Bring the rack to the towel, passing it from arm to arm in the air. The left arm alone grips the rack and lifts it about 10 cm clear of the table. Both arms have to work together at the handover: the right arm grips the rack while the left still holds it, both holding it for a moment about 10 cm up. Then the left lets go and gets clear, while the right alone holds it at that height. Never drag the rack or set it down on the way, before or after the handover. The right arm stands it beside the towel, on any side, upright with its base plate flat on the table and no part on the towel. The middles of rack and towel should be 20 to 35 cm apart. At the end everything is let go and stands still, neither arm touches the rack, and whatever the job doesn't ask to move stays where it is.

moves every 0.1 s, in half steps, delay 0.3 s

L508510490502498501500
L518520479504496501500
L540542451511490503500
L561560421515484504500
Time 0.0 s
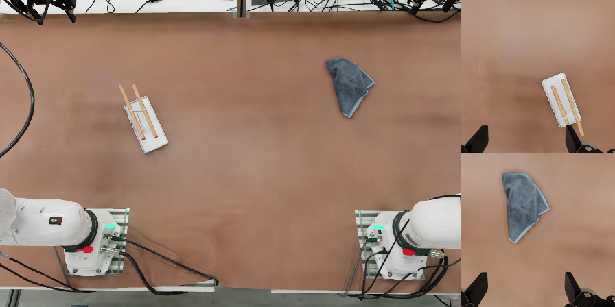C571 R637656403500599489600501510089e639593293 L377655397501599489600500508088e377592286

L579578386522478507494
L587588359525476508494
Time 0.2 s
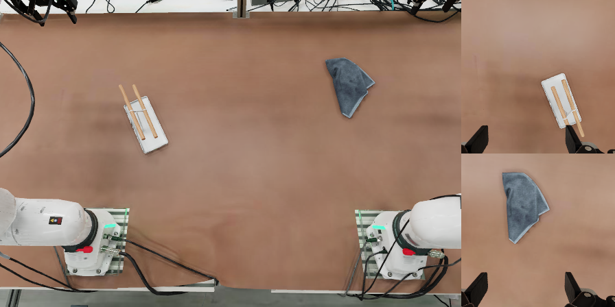C571 R637656403500599489600501510089e639593293 L379658397501600490600500509088e377591284

L586596347527474508484
L582604344529474509490
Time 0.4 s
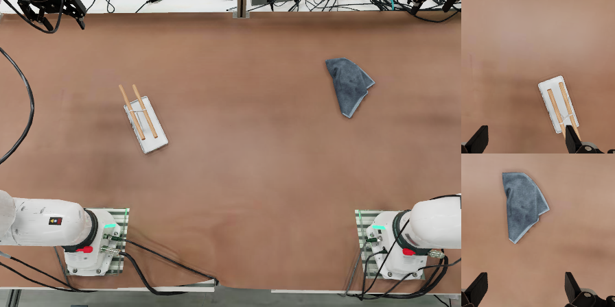C571 R637656403500599489600501510089e639593293 L385664393501600494599500514088e378590278

L575610352531474509480
L569616360531474509490
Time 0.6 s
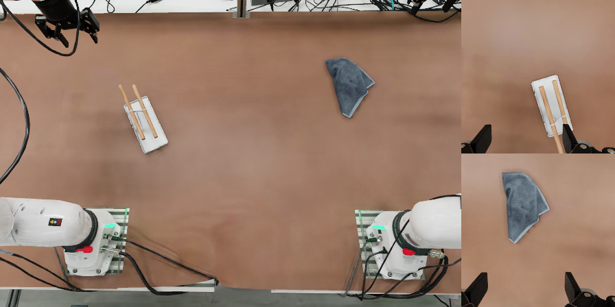C571 R637656403500599489600501510089e639593293 L393671385499600499598501520082e378589268

L562620374531474509480
L557624385531474509489
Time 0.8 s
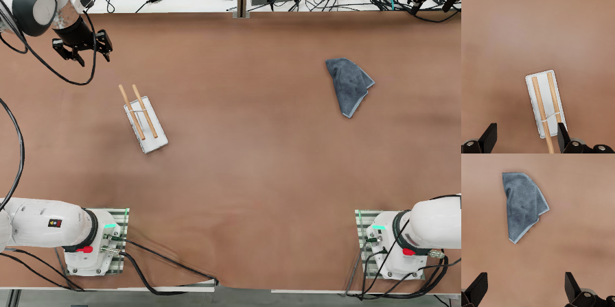C571 R637656403500599489600501510089e639593293 L400680375497600505597502526072e379589258

L540618412529476507480
L527612434527478508489
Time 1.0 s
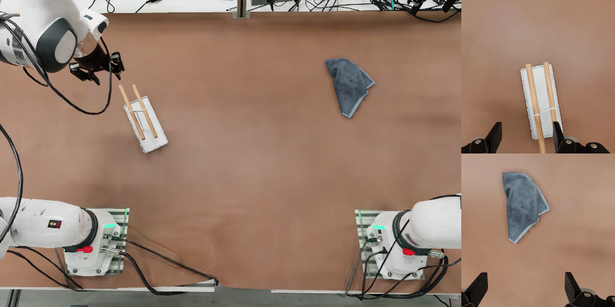C571 R637656403500599489600501510089e639593293 L406690366494599511595502532062e380589249

L506584464520484505488
L492560485516488506500
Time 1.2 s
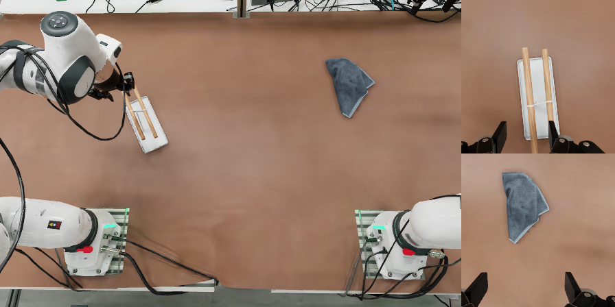C571 R637656403500599489600501510089e639593293 L412701359492598516592501538052e381590244

L484528502512492505500
L486510510507494504500
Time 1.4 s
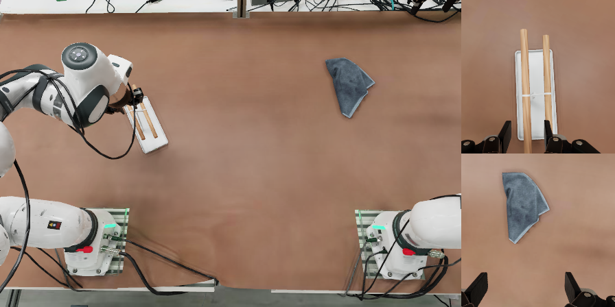C571 R637656403500599489600501510089e639593293 L414709355490597521591500542041e382591243

L490502509505496503500
L494500508
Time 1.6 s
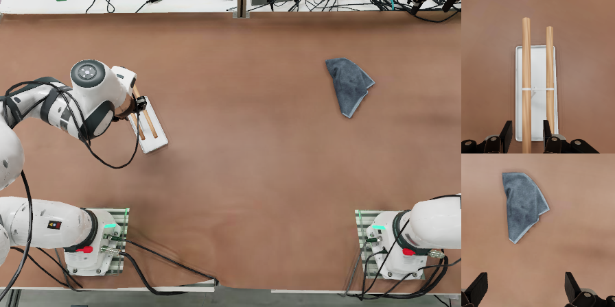C571 R637656403500599489600501510089e639593293 L413713354489597523590500544040e383591243

L494500508
L496500507
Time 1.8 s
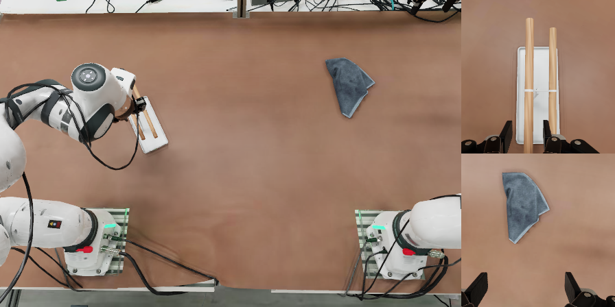C571 R637656403500599489600501510089e639593293 L413713354489597523589500545040e383591243

L495500505
L497502503
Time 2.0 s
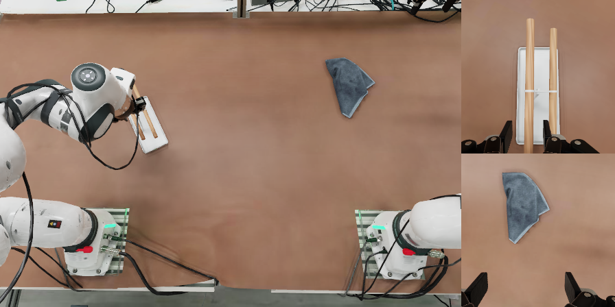C571 R637656403500599489600501510089e639593293 L413713354488597523589500545040e383591243

hold
hold
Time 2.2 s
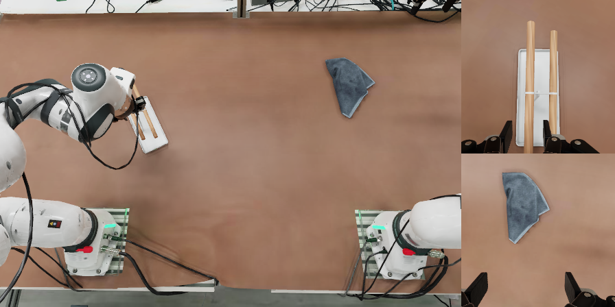C571 R637656403500599489600501510089e639593293 L412713355488596524589500546040e383591243

hold
L499512504
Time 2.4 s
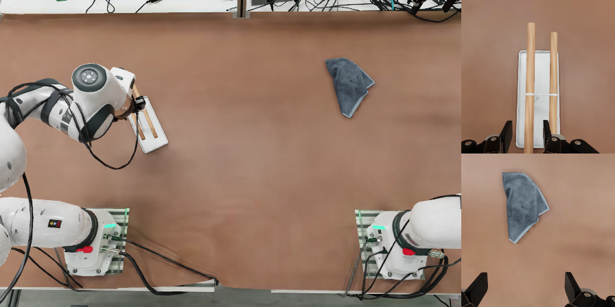C571 R637656403500599489600501510089e639593293 L412713355487596525589500546040e384591243

L496524507
L491546514
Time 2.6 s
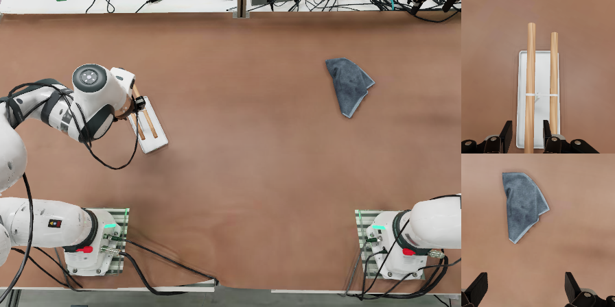C571 R637656403500599489600501510089e639593293 L412713355487596525589500546040e384591243

L490564519500500500500
L490572519
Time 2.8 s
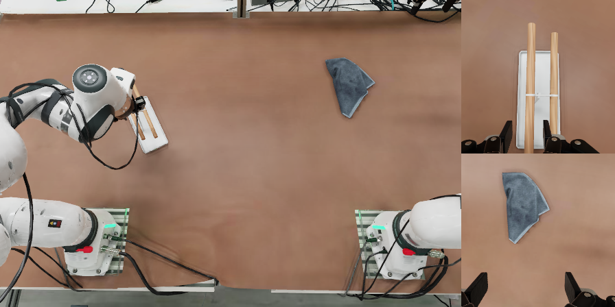C571 R637656403500599489600501510089e639593293 L412714355487596525589500546040e384591244

L494574518
L497558513
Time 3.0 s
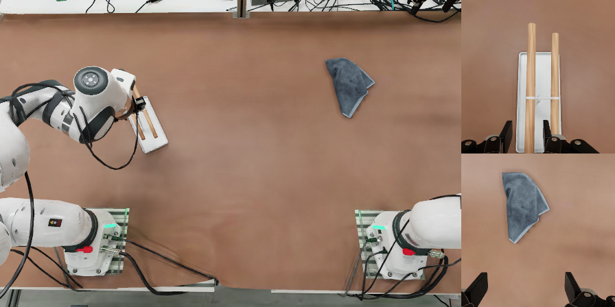C571 R637656403500599489600501510089e639593293 L411717357487596526589500546040e385590247

L501542512
L502520510
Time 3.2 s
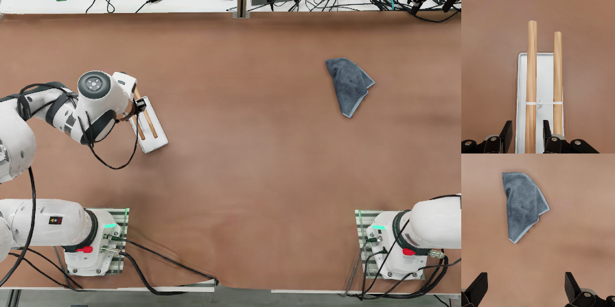C571 R637656403500599489600501510089e639593293 L410723358486595527589500546040e386589253

L502504510
L502494510500500502495
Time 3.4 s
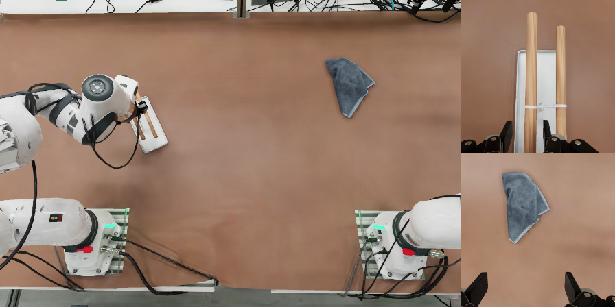C571 R637656403500599489600501510089e639593293 L409727358487596525589500546040e387589259

L502490510500500502495
L502490510500500502493
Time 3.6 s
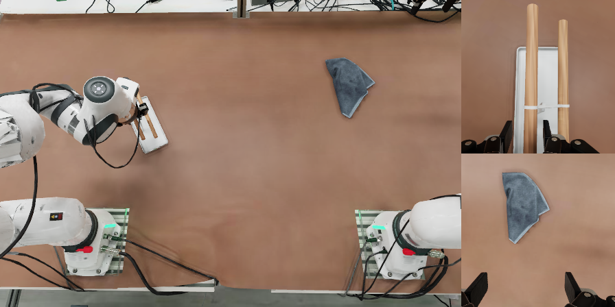C571 R637656403500599489600501510089e639593293 L410729358487596525589500546040e387589261

L500492508
L497496505500500502494
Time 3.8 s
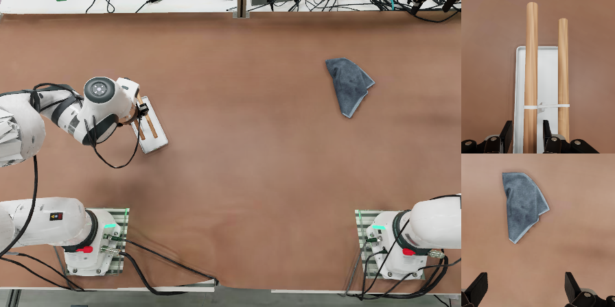C571 R637656403500599489600501510089e639593293 L410729358487596525589500545035e387589261

L496500501
L496502499498498500491
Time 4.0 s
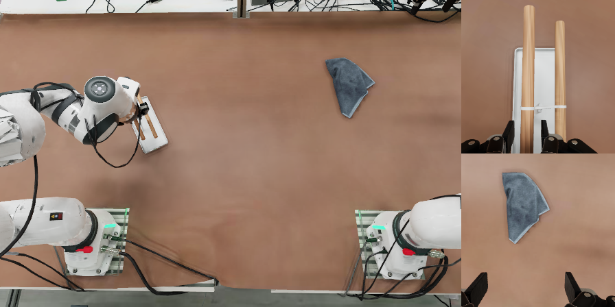C571 R637656403500599489600501510089e639593293 L410728359488596526589499545033e387589261

L498502499498500500495
L500502498498500500471
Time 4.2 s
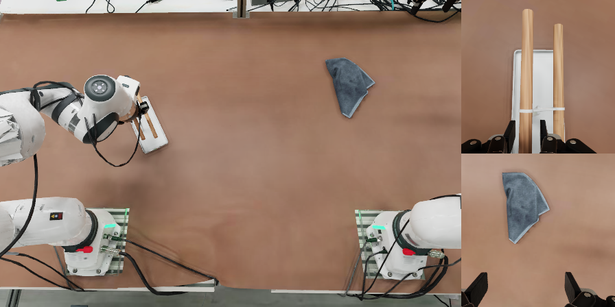C571 R637656403500599489600501510089e639593293 L410728360487596526589500545029e387589261

L500502500500500500476
L502502500500500500477
